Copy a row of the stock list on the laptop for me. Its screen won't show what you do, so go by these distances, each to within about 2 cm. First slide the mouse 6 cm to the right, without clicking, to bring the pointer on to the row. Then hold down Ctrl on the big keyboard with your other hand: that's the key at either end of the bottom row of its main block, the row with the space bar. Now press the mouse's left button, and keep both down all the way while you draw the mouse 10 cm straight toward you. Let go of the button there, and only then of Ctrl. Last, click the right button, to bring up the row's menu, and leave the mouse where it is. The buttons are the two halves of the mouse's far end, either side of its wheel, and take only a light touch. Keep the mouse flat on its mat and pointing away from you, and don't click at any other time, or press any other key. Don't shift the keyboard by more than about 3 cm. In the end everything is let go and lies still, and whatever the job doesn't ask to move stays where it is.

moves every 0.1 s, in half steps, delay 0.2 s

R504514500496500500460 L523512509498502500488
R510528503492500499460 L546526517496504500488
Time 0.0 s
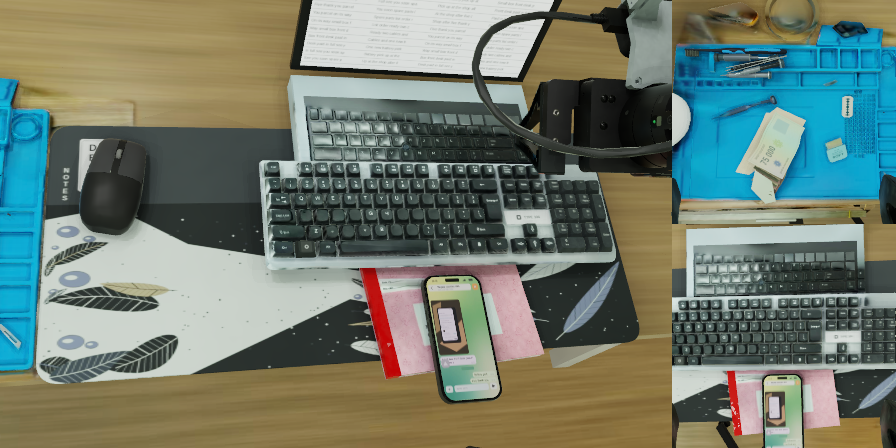C562 R578616330493590544599502512098 L406614313495588548599499513098

R516554504486500498460 L583550530492504499493
R521572506480500498460 L603560536492502499500
R523580509478500495460 L610566543492498501500
R525580511478498495470 L605570548492494501500
R525578509481498494485 L600576554492492501500
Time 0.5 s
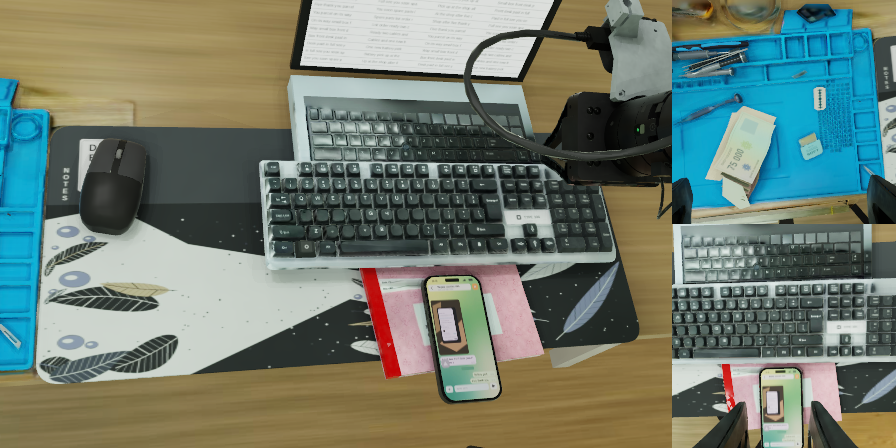C562 R580626331493593535599503511016 L425623318500591542600499502087

R527578507481498494500 L600580554492492501500
R526580505481498494500 L601582552494492501500
R524580505481498494500 L603582552494494501500
R522580505479498494500 L603586550494494501500
R522580505478498495500 L601590550494496501500
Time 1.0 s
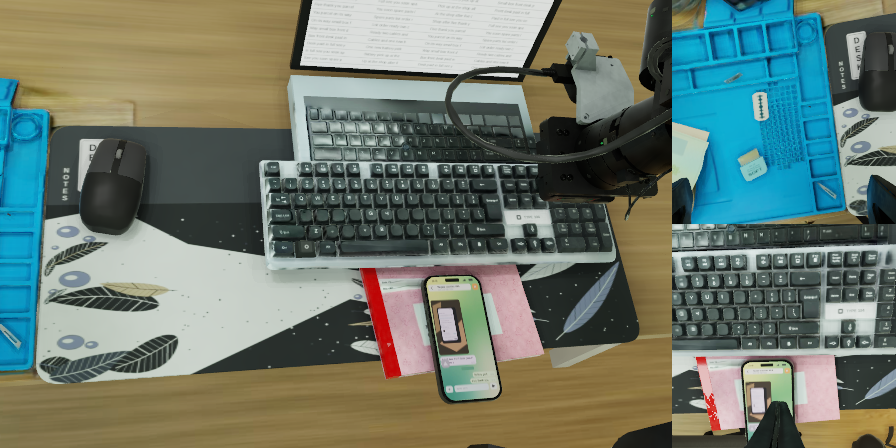C562 R584642332495598521599503511000 L448640327501594535600500497087

R522582503478498495500 L599594550494498501500
R522584501476498495500 L599592552494498499500
R518578498479498494500 L591586549496498500500
R516572498479498494500 L583580546498500498500
R513558493482498496500 L562564535
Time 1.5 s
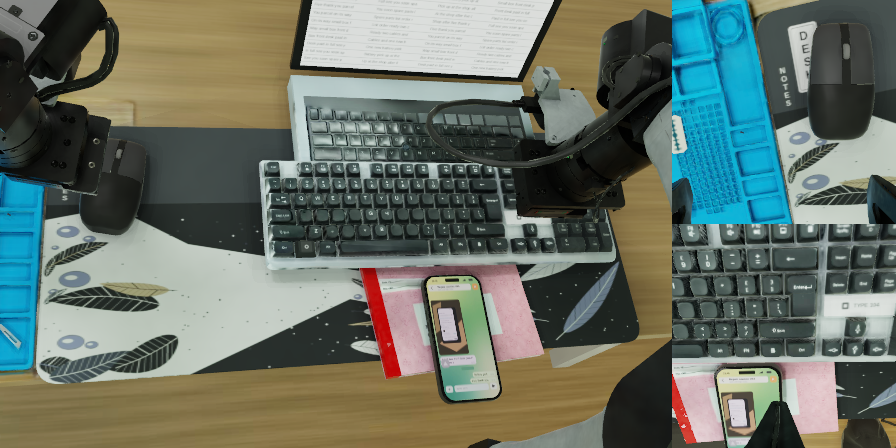C562 R587658334497600507599503511000 L469662335501597526600501493086

R509546493484498496500 L547550530500498498500
R505532491488498497500 L532532522
R505524489490498497500 L524520517500498498500
R504516486492498499500 L513510510
R504512486492500499500 L509506505
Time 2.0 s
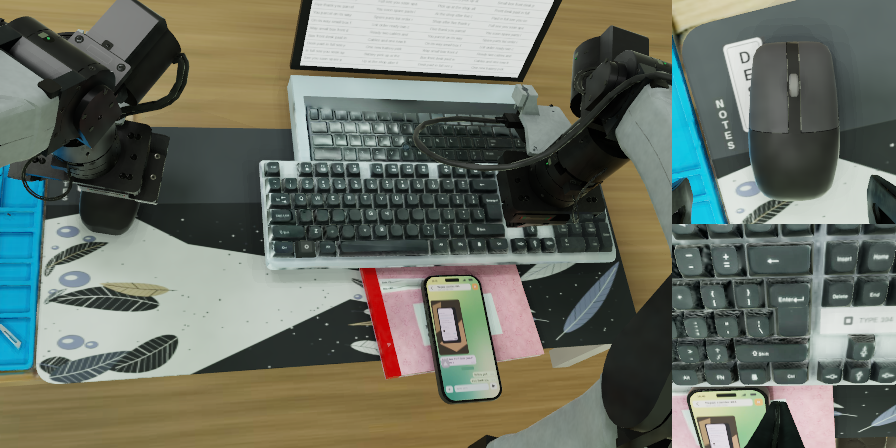C562 R588666335499600502599501511000 L478673339501597525600501492087

R502510484490498499500 L506504503
R500510484490498501500 L506504501
R500508484490498501500 L504504500
R500508484492498501500 L504504500
R500506484492498501500 L502504498
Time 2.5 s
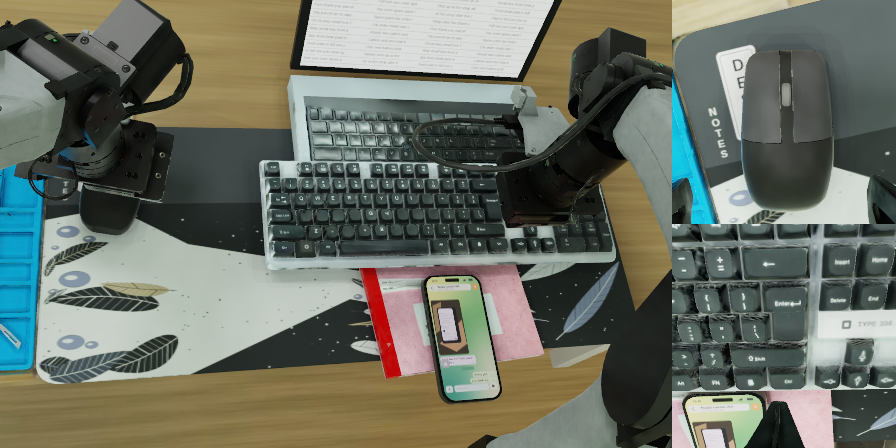C562 R589667335499600502599501511000 L479673340502597526600500492086

R500504486494500499500 L500504496
R499502488 L499502494
R499502490 L498502496
R500500496
hold
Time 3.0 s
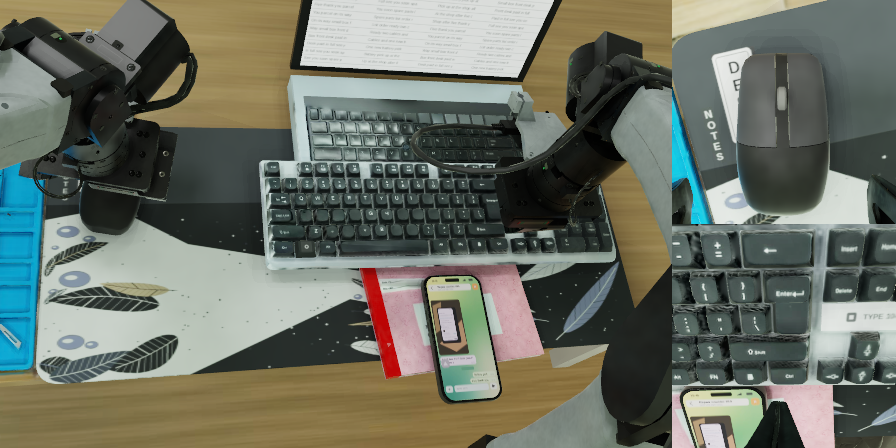C562 R589668333499600499599501511000 L479673340502597525600500493086

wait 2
R500500502500500500507 L502524496
L505548493
L503566490
L499576492
L500558500502500500495
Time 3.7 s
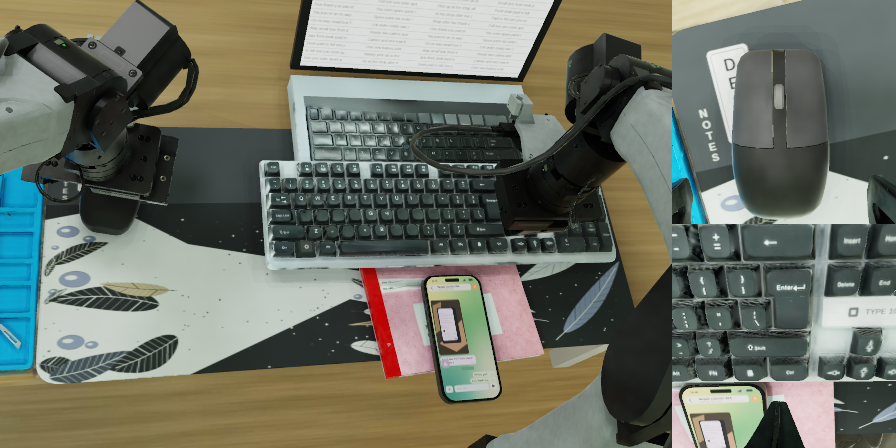C562 R589668333499600498599501511000 L480677339501597524600500493086

L501538506504500498495
L501518506504500498494
L500512504504500498494
L498510500502500500494
L496512498500500500494
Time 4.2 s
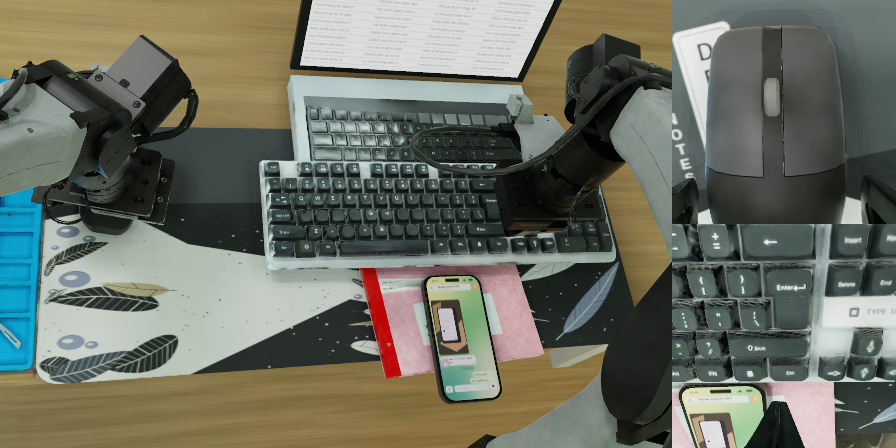C562 R589668333499600498599501511000 L480684339502597524600500493078

L494512495500500502494
L494512495500500502494
L494510495500500502494
L496506498500500502494
L498502500500500500494
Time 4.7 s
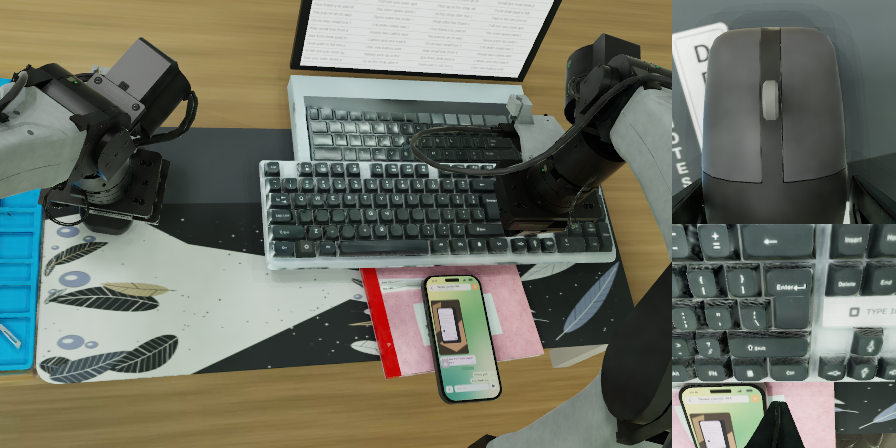C562 R589668333499600498599501511000 L480685338502597524600500493067

L498500502500500500494
L498500500500500500494
L498500500500500500494
L498500500500500500495
L498500500500500500495
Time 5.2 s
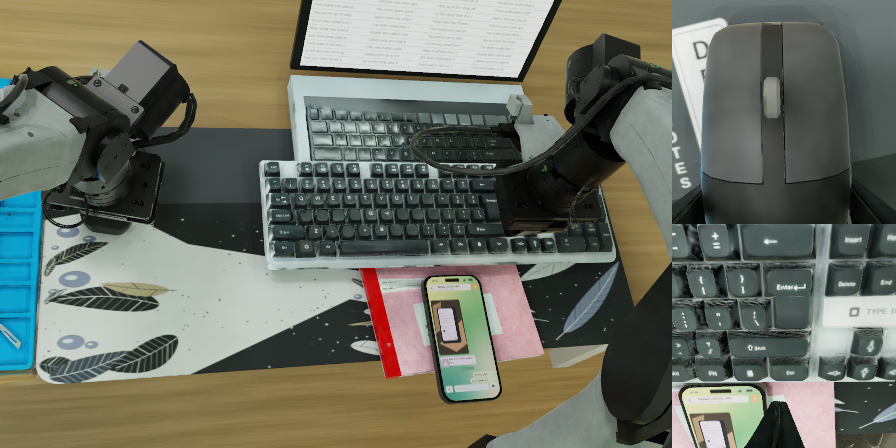C562 R589668333499600498599501511000 L480686339502597524600500493061

L516500502500498500507
L534500502500496500500
L556500506500492500500
L576500507500490500500
L572500504498488500500
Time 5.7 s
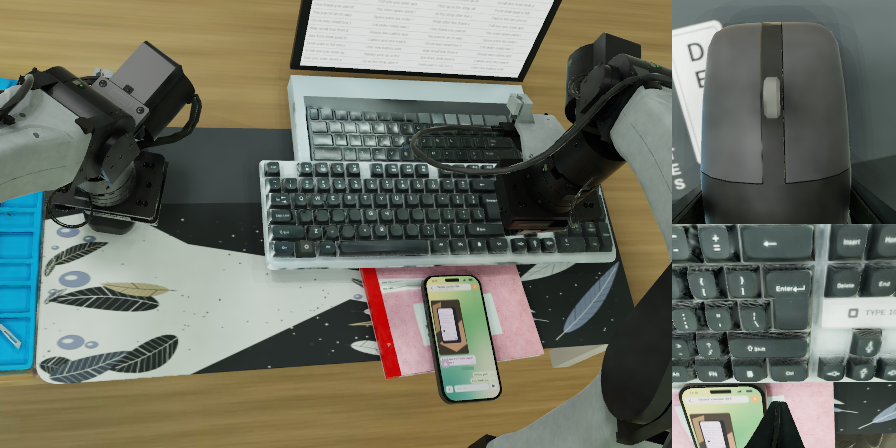C562 R589668333499600498599501511000 L484686339501597525600500494061

L560500501498488502500
R502506498 L534500498496488502500
R504514498 L518500498496490502500
R506526497 L506500497496492502500
R509536495 L504500498498494502500
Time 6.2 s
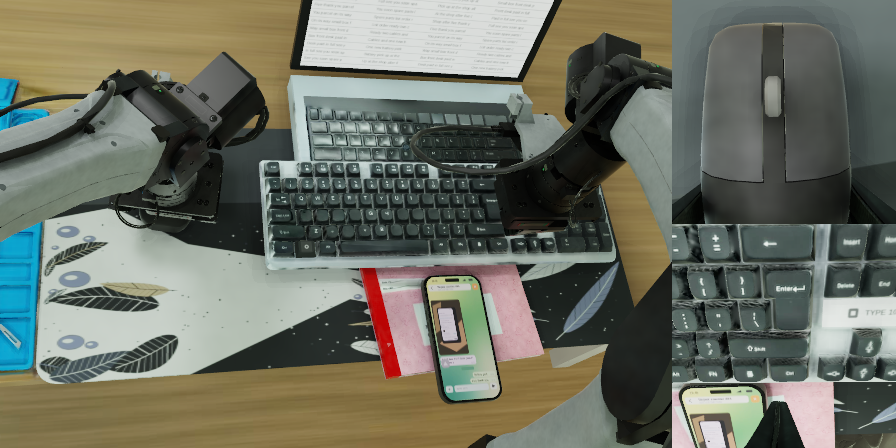C562 R589668333499600498599501511000 L496686341501596526600500498061

R509540491 L504500498498496502533
R507538493 L504500498498498502533
R504528498 L497490506499498508523
R504518500 L490478517500500514506
R502518498 L489472527502500520500
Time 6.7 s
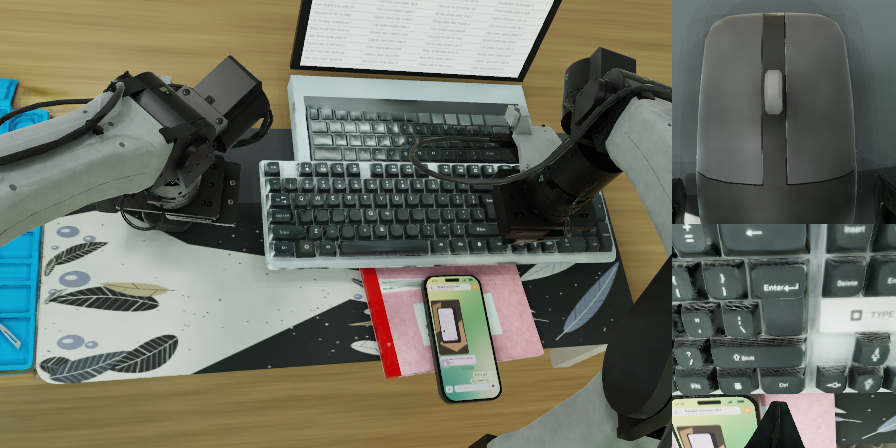C562 R590673332499600498599501510000 L496687340499597524600501500095

R502520496 L485476528501500526500
R501524494 L481486524498502532500
R501526494 L478492520496502536500
R500526496 L478496514496504536500
R500524496 L481496510496504534500
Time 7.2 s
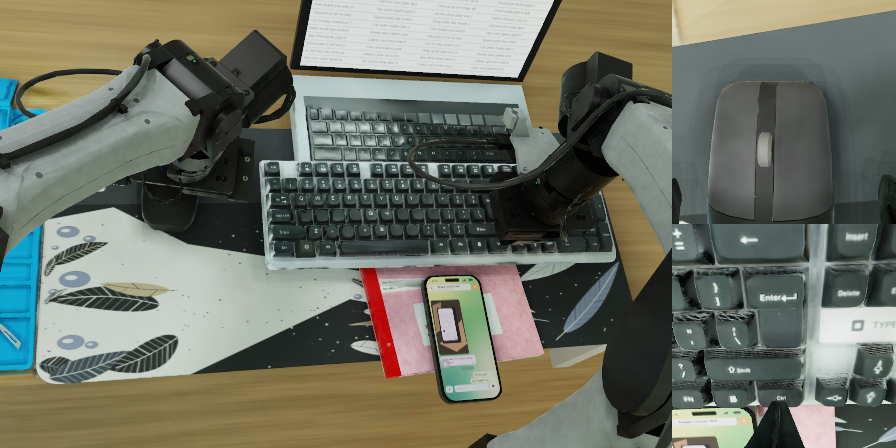C562 R590675333499600498599501510000 L497683348489596527599511501098

R500522496 L479496504497504530495
R501520494 L482496500497504524495
R501518494 L482498496496504518494
R501516494 L487500494496502514494
R501514494 L488498497497502510494
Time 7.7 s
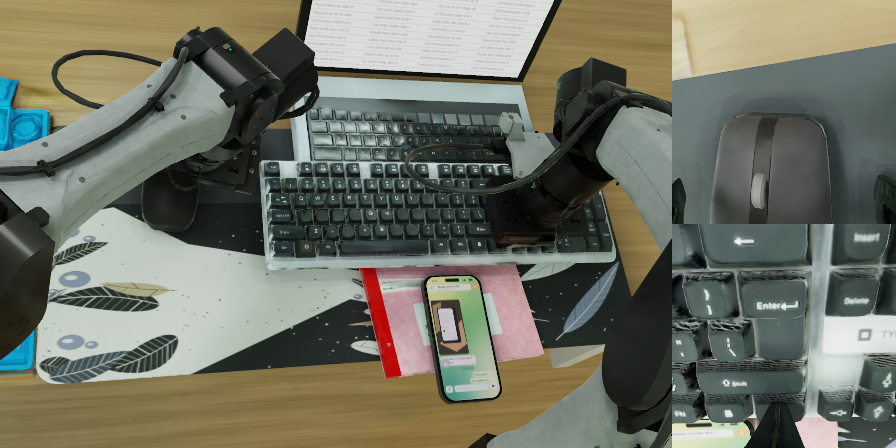C562 R590677333499600499599501510000 L497684351477594526597524500092

R501514494 L490498497499502508494
R501512492 L490496497499502508494
R501510494 L492494497499502506495
R501506494 L492494497499504506500
R500506496 L494494499499504506500
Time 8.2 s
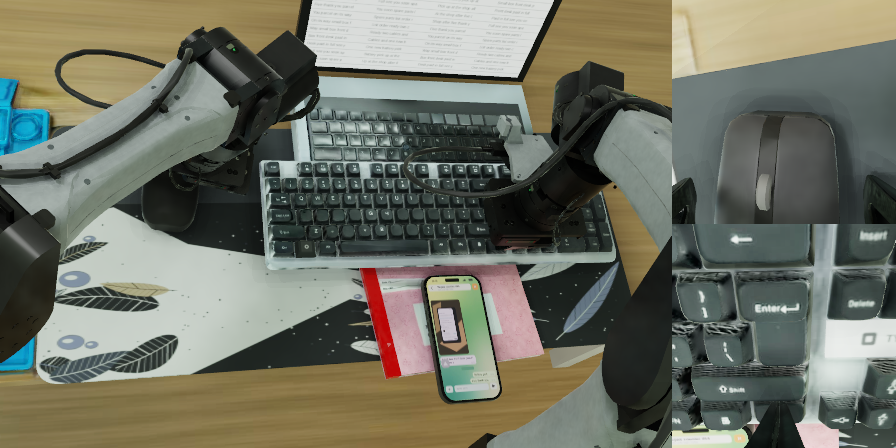C562 R590678333499600499599501511000 L496684350475594525597525500081

R501506494 L496496500
R501506494 L496496500
R500506496
R500506496
R500506496
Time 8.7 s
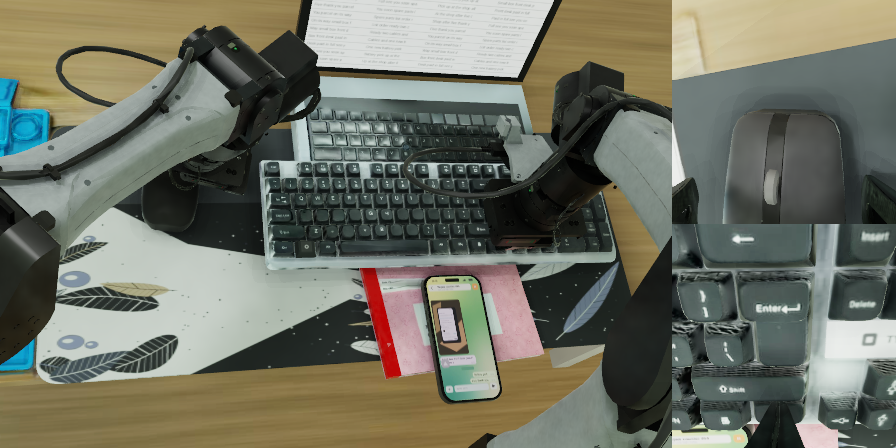C562 R590678333499600499599501512000 L495683350474593526596527499081

R501506494
R501506494
R501506494
R501506494 L502502498500498500495
R500506496 L504504498500500500495
R501506494 L504504498
R501506494 L504504498
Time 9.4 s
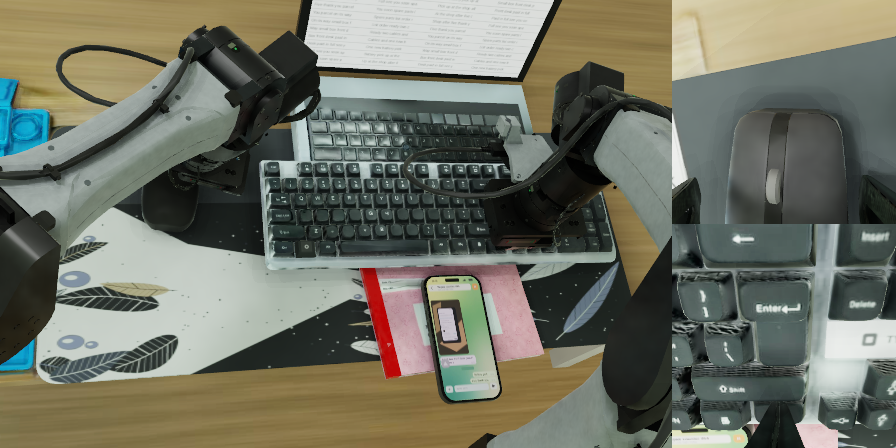C562 R590678333499600499599501512000 L495683350473593525596528498076

R500506496 L504504500
R500506496 L502504500
R500506496 L502504500
R501506494
R501506494
R501506494
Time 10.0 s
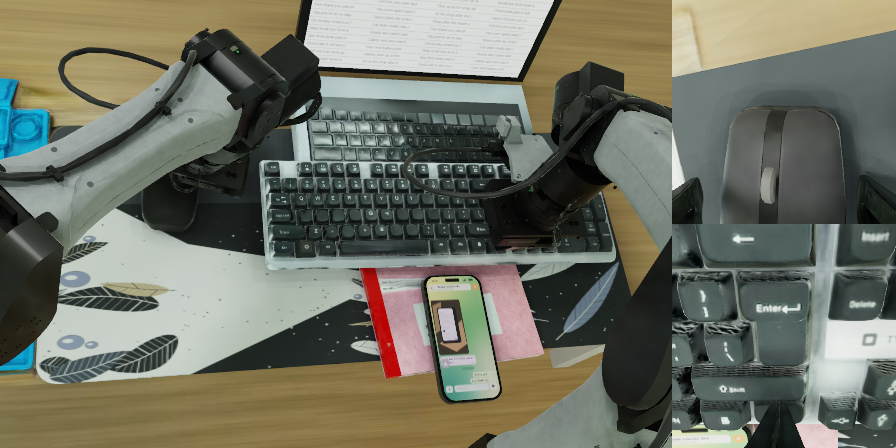C562 R590678333499600499599501512000 L496684350473593526596528498076

R500506496
R501506494
R501506494
R500506496
R500506496
R500506496 L500500500500500500495
R501506494 L500500500500500500495
R500506496 L500500500500500500494
R501506494 L498500500500500500494
R500506496 L498500500500500500494
R501506494 L498500498500500500494
R501506494 L498498498500500500494
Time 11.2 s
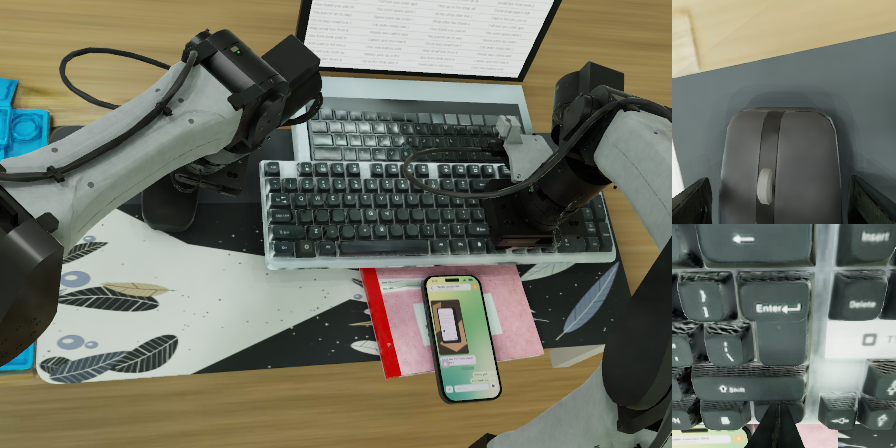C562 R590678333499600499599501512000 L496684350473593526596528498066

R501506494 L500496500500500500494
R501506494 L502492502500500500494
R500506496 L502492502500500500494
R501506494 L502492502500500500495
R501506494 L498498498500500500495
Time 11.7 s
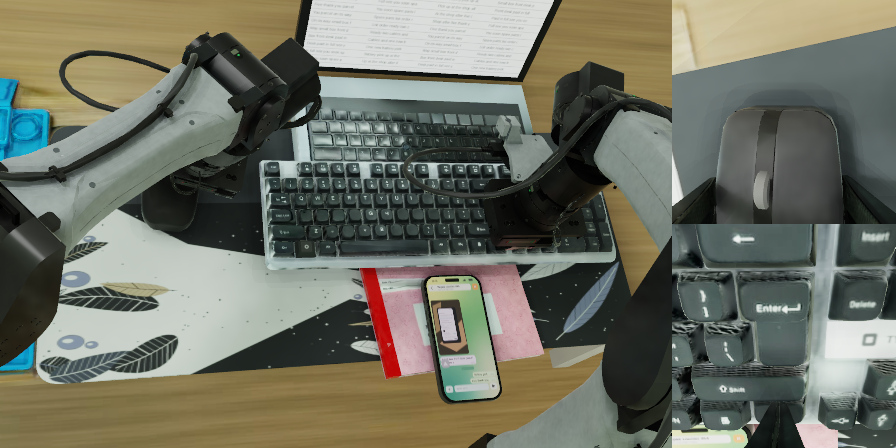C562 R590678333499600499599501512000 L496684350473593526596528498059

R501506494 L496502498500500502507
R501506494 L498502498
R501506494
R500506496
R501506494 L500502500500500500490
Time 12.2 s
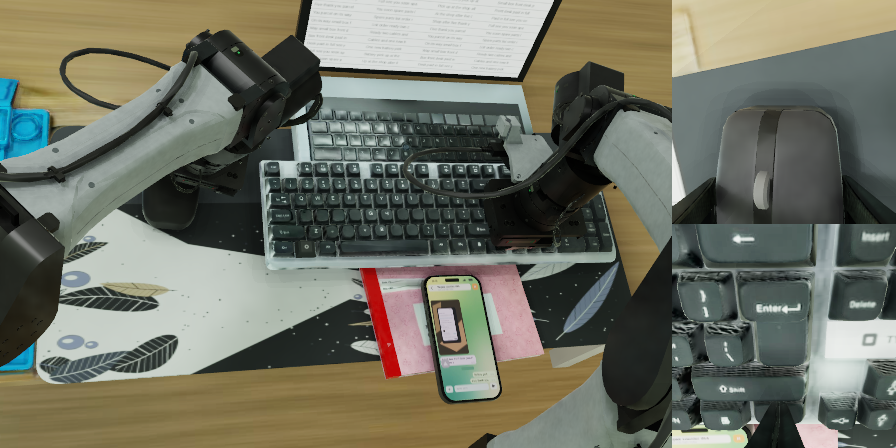C562 R590678333499600499599501512000 L496684350473593525596528498059

R500506496 L500506500
R501506494 L500506500
R501506494 L500506500
R500506496 L500506500
R501506494 L500504500
R501506494
R501506494
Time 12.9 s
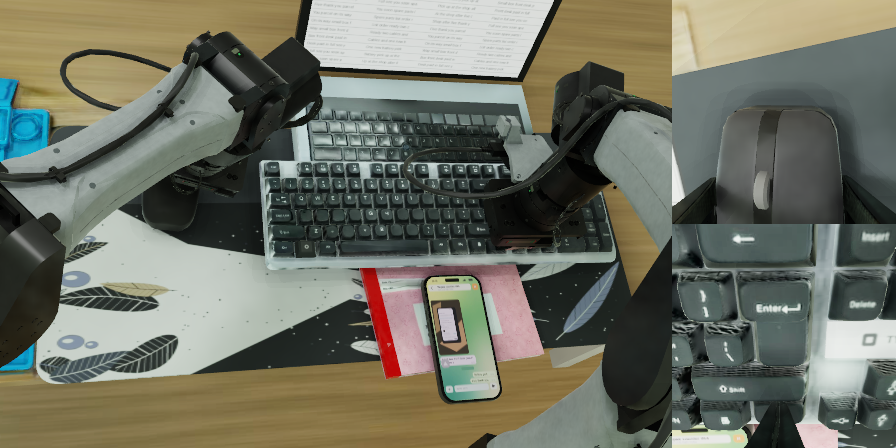C562 R590678333499600499599501512000 L496685349473593525596529498059

R500506496
R500506496
R500506496
R500506496
R501506494
R501506494
R501506494
R501506494 L501500490
R500506496 L503500478
R500506496 L505500460
